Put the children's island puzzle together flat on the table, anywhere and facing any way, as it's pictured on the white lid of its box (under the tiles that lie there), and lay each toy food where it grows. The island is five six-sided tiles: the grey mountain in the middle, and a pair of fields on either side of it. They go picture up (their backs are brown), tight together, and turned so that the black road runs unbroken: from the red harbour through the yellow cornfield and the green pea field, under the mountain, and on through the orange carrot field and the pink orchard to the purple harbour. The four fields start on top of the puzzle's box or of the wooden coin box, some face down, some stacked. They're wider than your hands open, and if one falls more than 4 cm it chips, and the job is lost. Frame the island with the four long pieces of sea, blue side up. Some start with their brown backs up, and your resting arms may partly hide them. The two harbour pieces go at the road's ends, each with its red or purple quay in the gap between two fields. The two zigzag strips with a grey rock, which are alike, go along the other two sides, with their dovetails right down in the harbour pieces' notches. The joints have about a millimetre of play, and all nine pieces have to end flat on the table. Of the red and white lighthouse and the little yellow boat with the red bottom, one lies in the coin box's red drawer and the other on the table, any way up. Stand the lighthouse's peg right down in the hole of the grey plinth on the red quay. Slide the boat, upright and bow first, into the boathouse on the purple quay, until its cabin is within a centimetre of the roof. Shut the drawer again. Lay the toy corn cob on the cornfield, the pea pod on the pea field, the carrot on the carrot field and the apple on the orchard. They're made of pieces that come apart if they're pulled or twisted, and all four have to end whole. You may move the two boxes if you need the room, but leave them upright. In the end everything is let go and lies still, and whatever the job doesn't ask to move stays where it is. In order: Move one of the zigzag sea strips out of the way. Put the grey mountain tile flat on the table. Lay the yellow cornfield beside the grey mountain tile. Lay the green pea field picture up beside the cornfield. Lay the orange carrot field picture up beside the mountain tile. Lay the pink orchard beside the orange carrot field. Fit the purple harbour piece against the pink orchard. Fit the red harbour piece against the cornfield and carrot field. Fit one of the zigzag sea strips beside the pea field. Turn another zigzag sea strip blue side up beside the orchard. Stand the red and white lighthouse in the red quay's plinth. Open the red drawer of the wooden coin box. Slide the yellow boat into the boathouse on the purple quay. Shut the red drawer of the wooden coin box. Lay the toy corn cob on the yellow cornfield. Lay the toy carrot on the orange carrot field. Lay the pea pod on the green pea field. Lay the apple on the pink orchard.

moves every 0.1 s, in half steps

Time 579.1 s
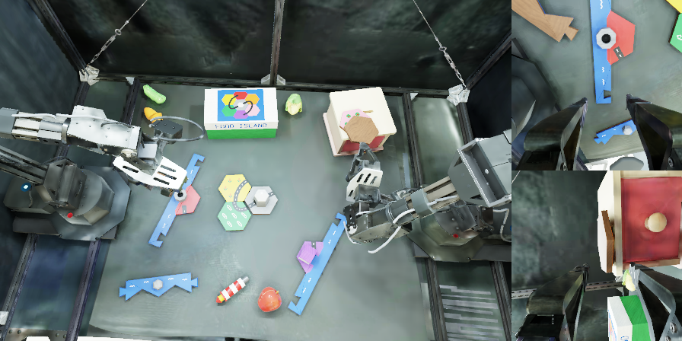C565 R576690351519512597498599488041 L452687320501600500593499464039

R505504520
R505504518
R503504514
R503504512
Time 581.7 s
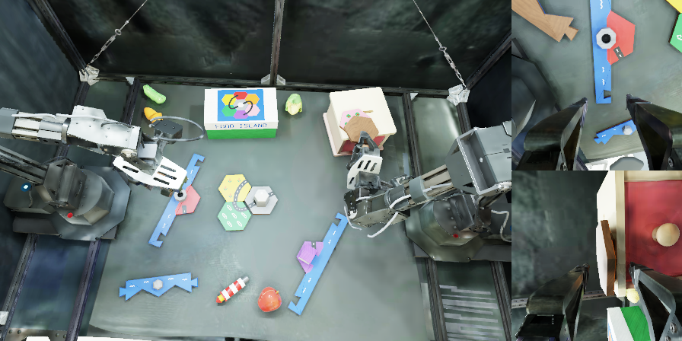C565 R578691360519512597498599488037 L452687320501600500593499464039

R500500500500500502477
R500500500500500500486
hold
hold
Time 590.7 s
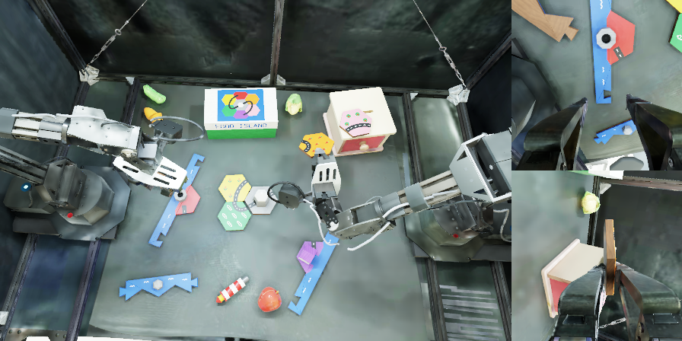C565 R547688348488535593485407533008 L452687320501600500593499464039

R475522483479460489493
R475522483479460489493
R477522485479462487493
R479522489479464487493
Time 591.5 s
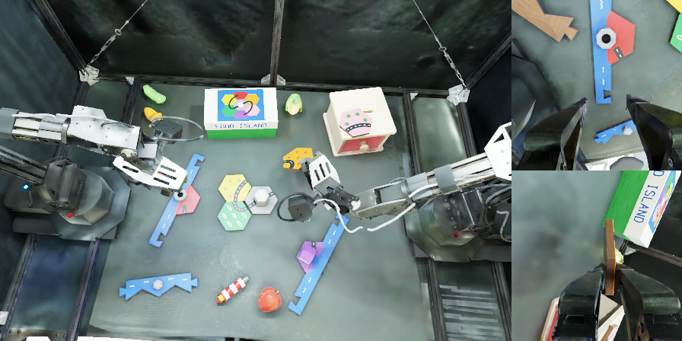C565 R538696344457559568457420543008 L452687320501600500593499464039

R479524487479462489493
R481524485479464489493
R489518489486476493493
R491516488486480495493
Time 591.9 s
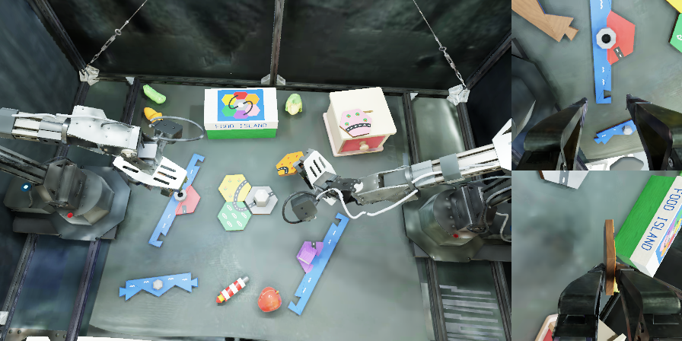C565 R534699342449568553445427541008 L452687320501600500593499464039

R491518486486478493493
R489518487484478493493
R491512488488486497493
R491510490488488499493
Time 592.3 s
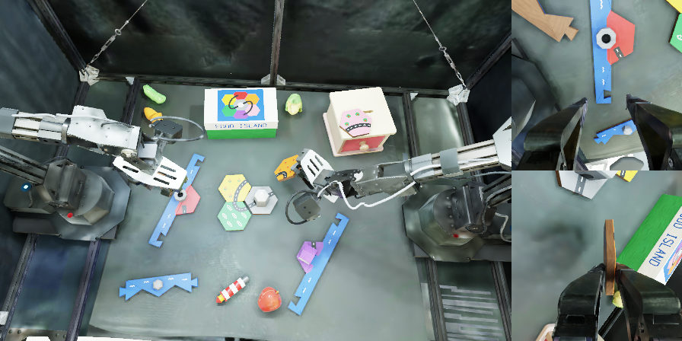C565 R533702341447573543438432540008 L452687320501600500593499464039

R489510489490484499493
R487510491488484499493
R487512491488486499493
R489510491490488499493
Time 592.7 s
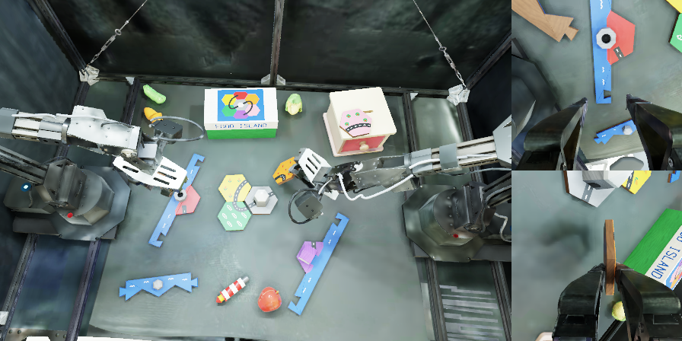C565 R532704341445576535433435537008 L452687320501600500593499464039

R491512490492494500493
R494512492
R496516492
R496514494
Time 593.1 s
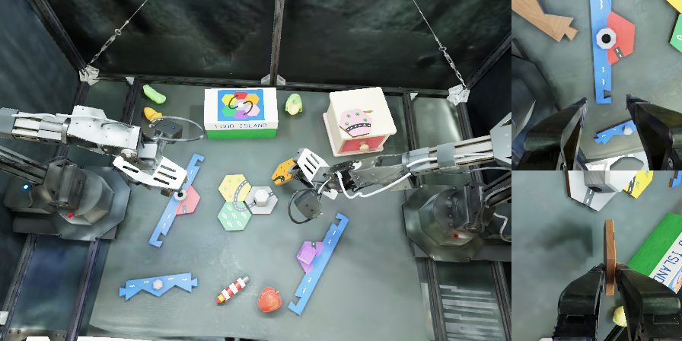C565 R531705340445576533433435538008 L452687320501600500593499464039

R498514494
R500516494
R500516492
R502518492
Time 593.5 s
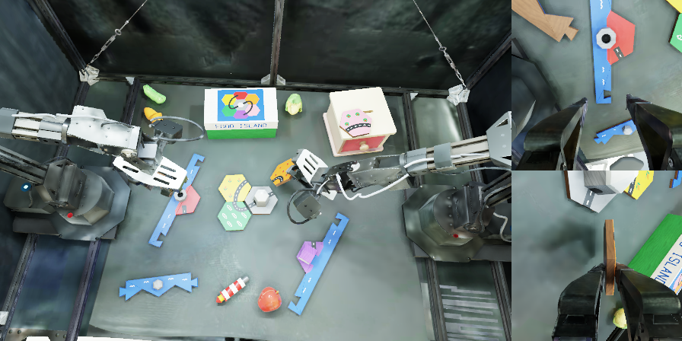C565 R530706341444576533434435537008 L452687320501600500593499464039

R502520492
R504518492
R504520492
R506520492
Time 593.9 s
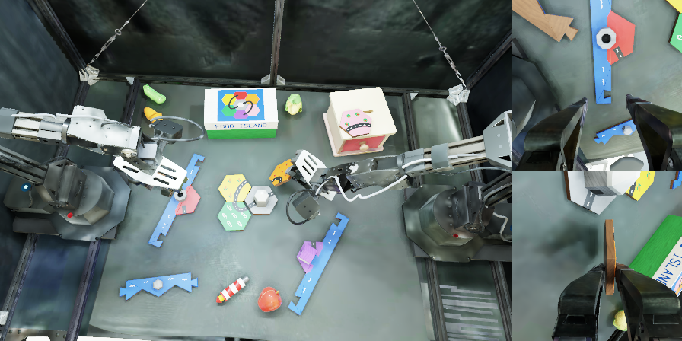C565 R530707341444576533434435537008 L452687320501600500593499464039

R506522492
R506518492
R508518492
R508514492
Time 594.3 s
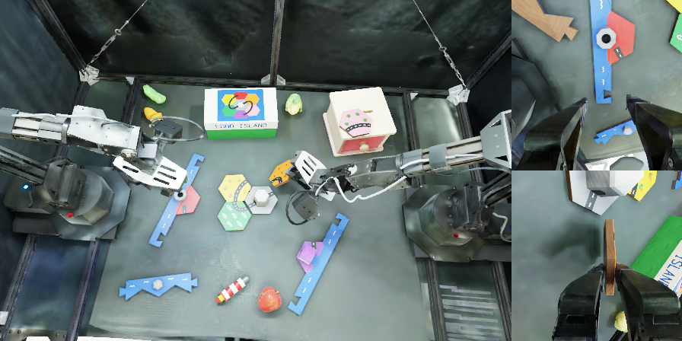C565 R530708341444576533434435537008 L452687320501600500593499464039

R506514492
R508514492
R508514492
R504508494
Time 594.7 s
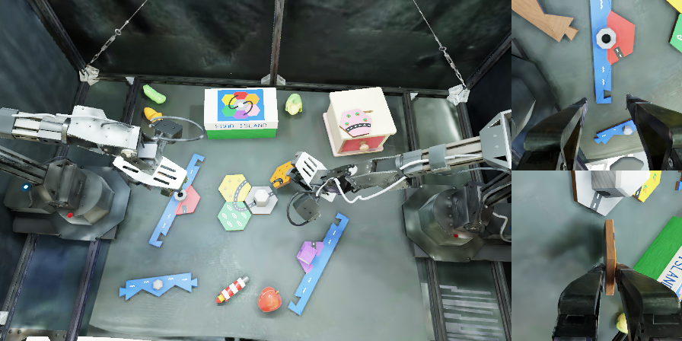C565 R530709340444576532433435537008 L452687320501600500593499464039

R504506496
R502504496
hold
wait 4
R500500500502500498514
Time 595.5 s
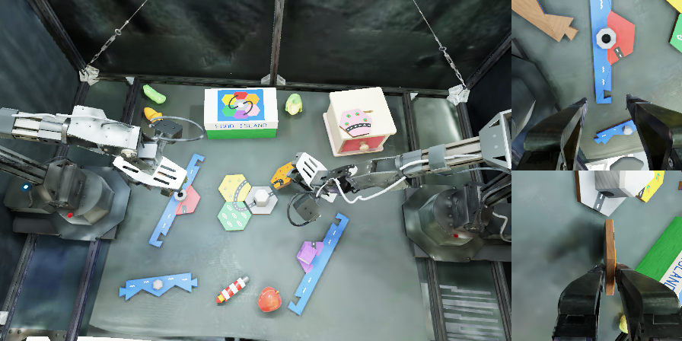C565 R531709340445577532433436538008 L452687320501600500593499464039

R500500500500500498513
R498498498500500500510
R496496500
R496496500
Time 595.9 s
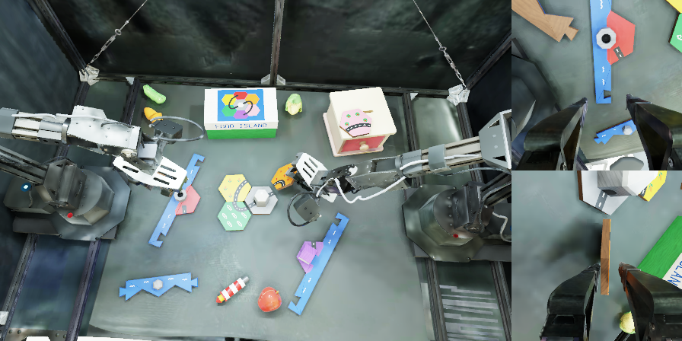C565 R531710340445577532433437538019 L452687320501600500593499464039

R496498498
R504504496500500502513
R510510493500500500513
R517516489500498498508
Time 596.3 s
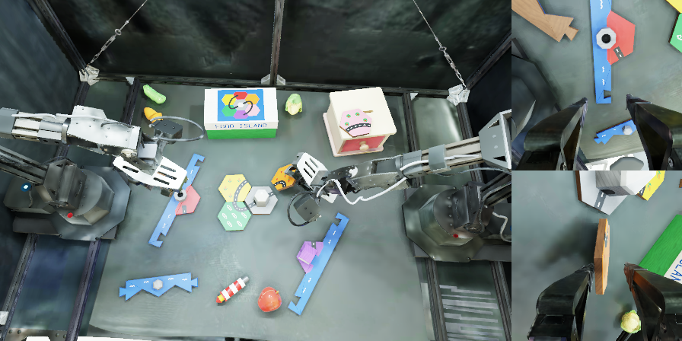C565 R532710340445577532434436539031 L452687320501600500593499464039

R519518487
R519520489
R517518489
R515518489
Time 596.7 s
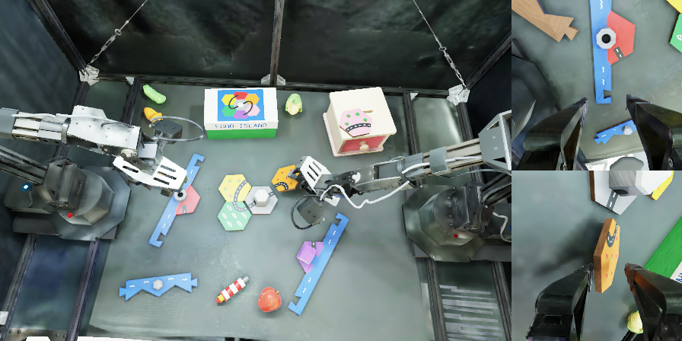C565 R534712338444577532434436539032 L452687320501600500593499464039

R516518491
R516516493
R516516493
R512512493
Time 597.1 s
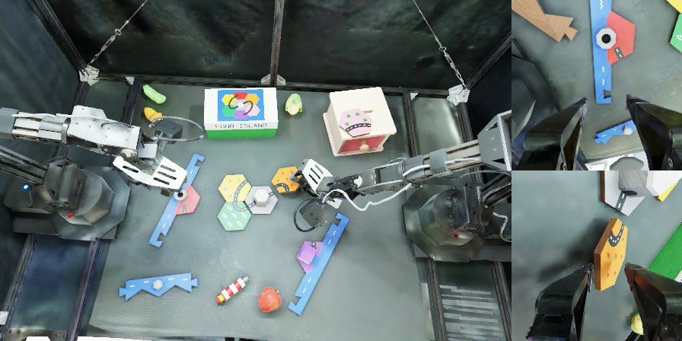C565 R535714337444577532434436539032 L452687320501600500593499464039

R514512493
R514508493
R516508493
R514504493
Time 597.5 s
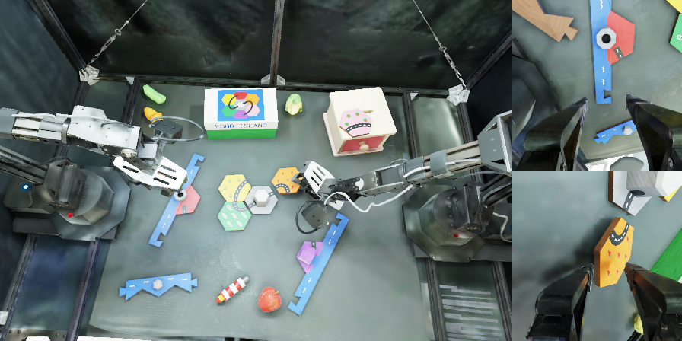C565 R536715337445577531433437538032 L452687320501600500593499464039

R514502493
R514502493
R514498495
R512496493
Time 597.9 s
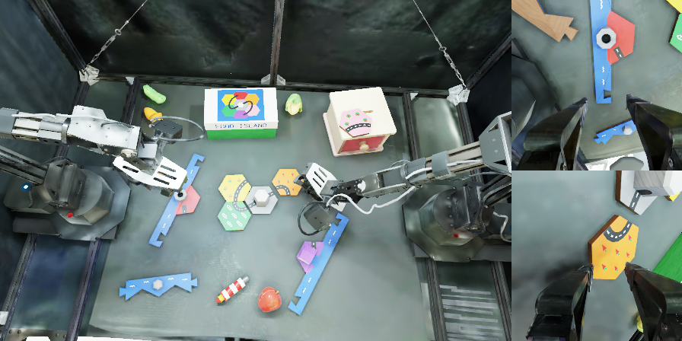C565 R538715336445578531433437538032 L452687320501600500593499464039

R512496493
R514498493
R514498495
R510498495
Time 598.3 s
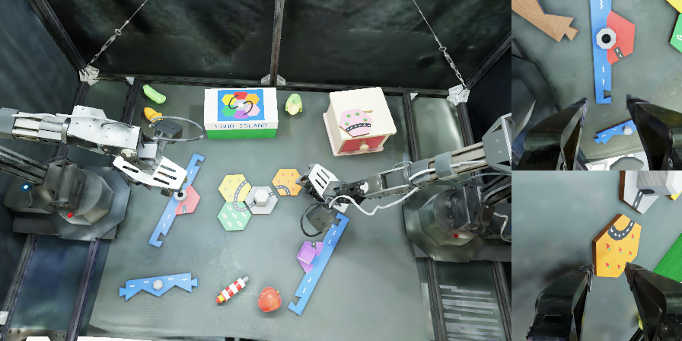C565 R539715335445578531433437539032 L452687320501600500593499464039

R506498498
R506498498
R506498498
R506498498
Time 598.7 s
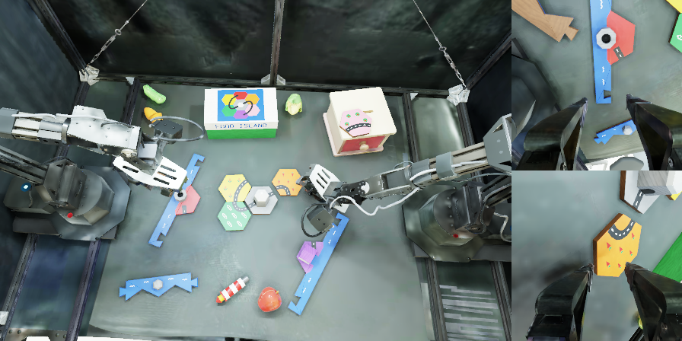C565 R540715335445577532433437538032 L452687320501600500593499464039

R504498500
hold
hold
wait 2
R502470496
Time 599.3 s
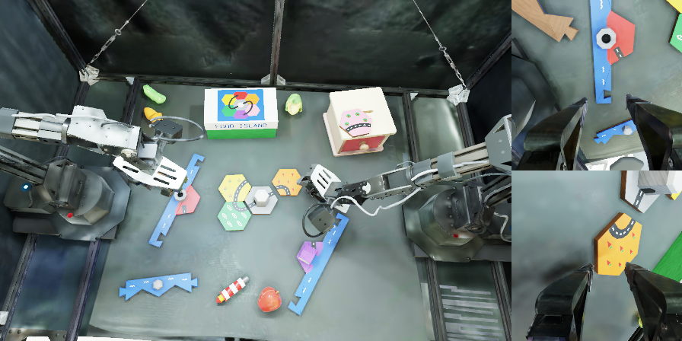C565 R540714335445577532432437537032 L452687320501600500593499464039

R506440494
R523426473498512506500
R536424456497524510500
R551428437494526508500
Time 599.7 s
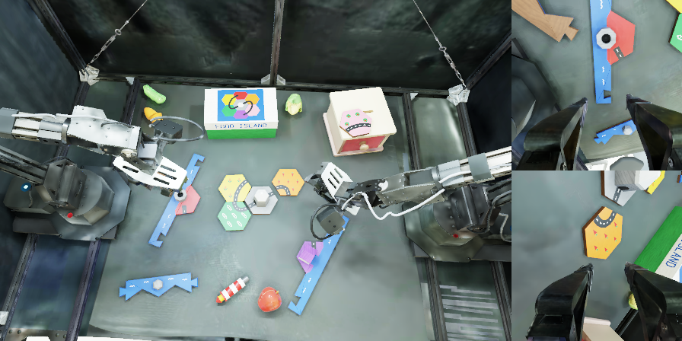C565 R545702330445575536437434541032 L452687320501600500593499464039

R561434433492526506500
R567436432486528505500
R567436432480528501500
R565434433474528497500
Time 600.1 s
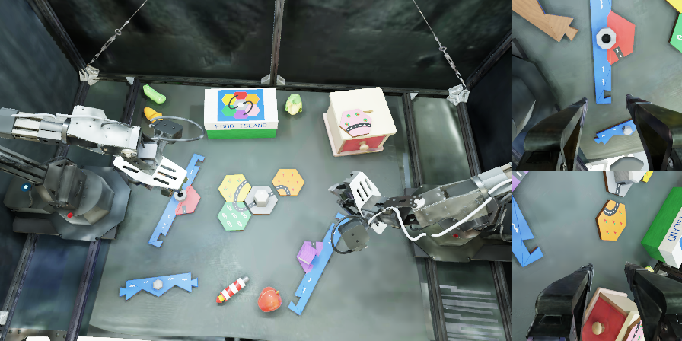C565 R557690318449577539446437556032 L452687320501600500593499464039

R558430431470528496500
R553434433467524490500
R551436435467524486500
R547440439469522480500
